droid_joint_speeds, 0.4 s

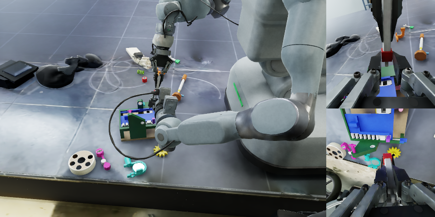R joints -45 59 -11 111 145 35 73, 377 -9 245, 15 43 -89, -97 -13 -22, 12. L joints 44 -48 27 -75 -23 -34 39, 383 2 216, 16 -97 -20, -97 -11 -23, 17. Camera 368 863 873, -1 -76 -65, -100 2 0

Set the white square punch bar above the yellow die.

[0.00, 0.00, 0.00, 0.00, 0.00, 0.00, 0.00, 1.00, 0.00, -0.01, 0.00, 0.02, -0.02, -0.03, 0.01, 0.69]
